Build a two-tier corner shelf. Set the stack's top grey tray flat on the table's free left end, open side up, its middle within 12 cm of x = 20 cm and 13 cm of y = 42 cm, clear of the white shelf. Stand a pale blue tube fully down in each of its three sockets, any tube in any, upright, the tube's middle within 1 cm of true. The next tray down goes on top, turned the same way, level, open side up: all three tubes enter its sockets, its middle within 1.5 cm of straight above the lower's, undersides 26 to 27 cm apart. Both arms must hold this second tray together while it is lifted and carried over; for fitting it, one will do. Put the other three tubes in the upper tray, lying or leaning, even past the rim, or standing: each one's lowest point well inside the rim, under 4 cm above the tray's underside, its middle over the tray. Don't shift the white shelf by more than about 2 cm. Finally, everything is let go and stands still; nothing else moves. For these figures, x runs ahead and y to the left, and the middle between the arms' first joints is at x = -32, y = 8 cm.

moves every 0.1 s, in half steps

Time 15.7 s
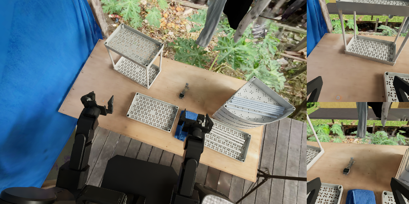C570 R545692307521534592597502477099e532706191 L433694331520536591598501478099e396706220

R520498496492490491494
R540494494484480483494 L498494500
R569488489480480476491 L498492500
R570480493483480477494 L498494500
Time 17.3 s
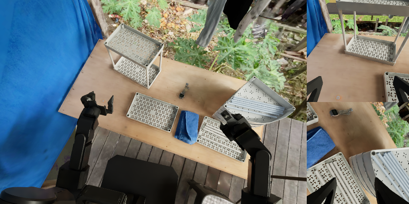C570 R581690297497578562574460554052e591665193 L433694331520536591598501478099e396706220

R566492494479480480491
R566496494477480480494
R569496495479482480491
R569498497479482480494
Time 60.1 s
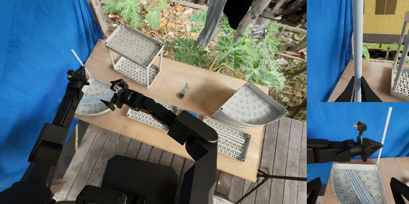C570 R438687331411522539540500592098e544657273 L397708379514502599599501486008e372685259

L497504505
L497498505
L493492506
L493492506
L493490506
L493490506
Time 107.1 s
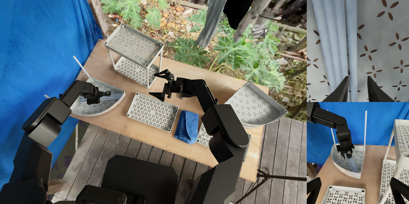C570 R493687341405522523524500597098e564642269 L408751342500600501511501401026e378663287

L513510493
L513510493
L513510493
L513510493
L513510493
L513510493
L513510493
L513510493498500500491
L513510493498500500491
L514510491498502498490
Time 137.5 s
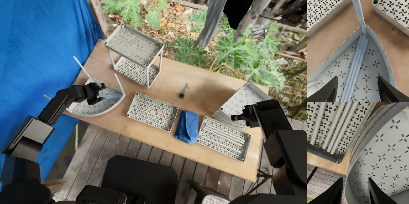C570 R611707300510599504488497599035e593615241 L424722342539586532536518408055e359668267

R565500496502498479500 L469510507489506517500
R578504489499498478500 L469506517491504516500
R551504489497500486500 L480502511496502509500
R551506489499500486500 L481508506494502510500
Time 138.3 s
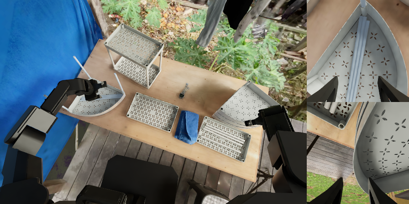C570 R634709297533594505485500599035e593617242 L418726345525595519523513404054e364663277

L476530513483512524495
L478536523483512526500
L480540521483510524500
R499500504 L480550511484508520500
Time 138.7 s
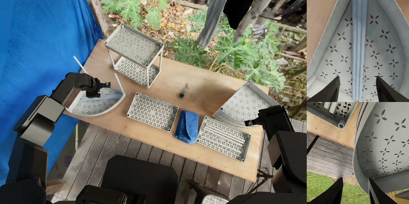C570 R634709297533594505485500599035e593617242 L415732348510599507511506401050e372660286

L481550508489504515500
R497500503 L486536501492500510500
R497500503 L487528499495498505500
R497500503 L492526502497500503500
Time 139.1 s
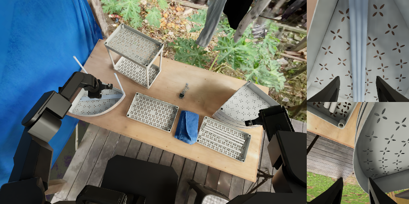C570 R634709297533594505485500599035e593617242 L413740349503600502507502400050e380659291

R497500503 L494524499
R497500503 L498518500
R497500505 L496516499498500502500
R495500505 L494516499
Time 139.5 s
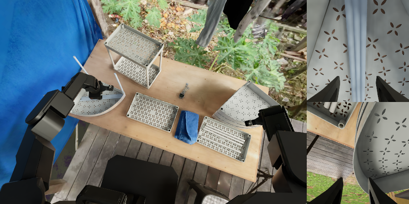C570 R634709297533594505485500599035e593617242 L413744348501600500506500400050e383658292

R498500502 L498514500498500502500
L498514500
L498510502
L496506501
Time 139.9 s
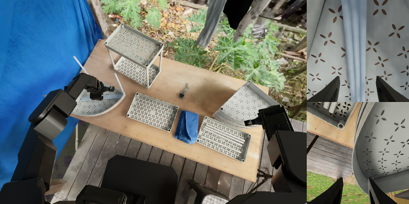C570 R634709298533594505485500599035e593617243 L413747348500600499505499400050e386658293

L494500501
L494500501
L497498503
L496500501
L497498503
L496498501
L496500501
hold
L496500501
hold
L497500503
L496500501
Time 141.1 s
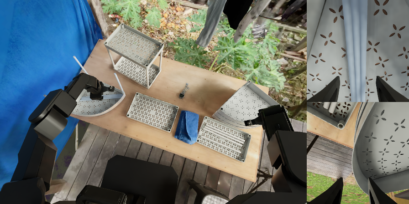C570 R634709298533594505485500599035e593617243 L413747348501600499506499400050e386658294

L494500501
L496498501
L496498501
R498512500 L496510501
R498526500 L494520501500496500500
R499538496 L494528499
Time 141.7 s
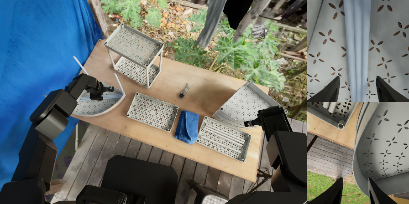C570 R634712297533594505484500599035e593619243 L412749349501600500507500400050e387658294

R496540499 L498528500
R495522505 L498516500
R495516507 L496504501
R497518507 L494500501
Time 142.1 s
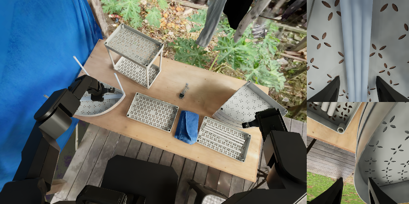C570 R634716297534594505484500599035e592622244 L413752348500600499507499400050e391659295

R495524503 L497498503
R495516503 L497498503
R495512505
R495512507
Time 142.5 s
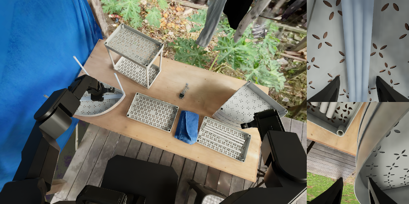C570 R634719296534594505484500599035e591624245 L413752349500600499507499400050e391658295

R495518505
R495518505
R495514505
R495508503502502502495
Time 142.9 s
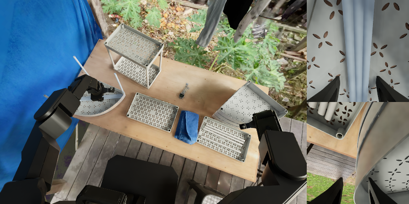C570 R634722296534594505484500599034e590626246 L412752349500600499507499400050e391658295

R495504505502502502495
R497502505500500502495
R498502502500500500495
R498502502500500498495
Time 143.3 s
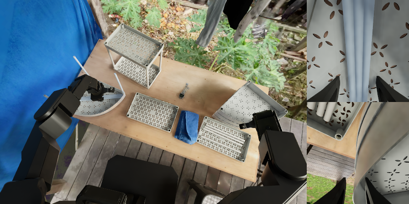C570 R634722297533594506485500599026e590626246 L412752349500600499507499400050e391658295

R497502503500500500495
R497504503500500502495
R497504503500500500495
R498502502500500500495
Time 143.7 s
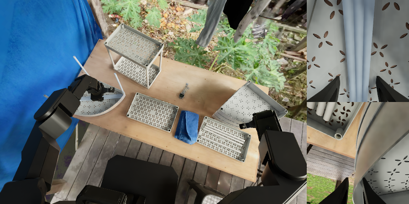C570 R634722297534594506484500599018e590626246 L412752349500600499507499400050e391658295

R497502503500500500495
R497502503500500500495
R497504503500500500495
R497504503500500500495
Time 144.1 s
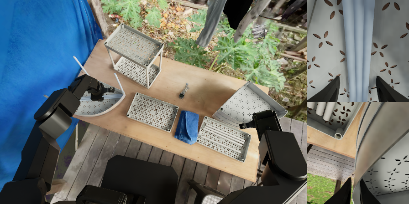C570 R634722297534594506484500599010e590626246 L412752349500600499507499400050e391658295

R495504503500500502495
R496504501500500502495
R498502500500500500495
R496502501
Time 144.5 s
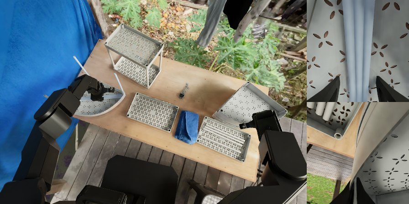C570 R634722297534594506484499599003e590626246 L412752349500600499507499400050e391658295

R496504501
R496504501
R496504501500500500509
R496504501
R496504501
R496504501
